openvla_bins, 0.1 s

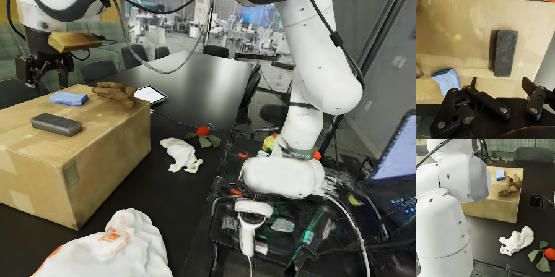R -449 -137 576, -31 79 52, -19 49 -85, 88. Camera 629, 14 -84 -53

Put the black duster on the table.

129 130 127 128 128 127 255
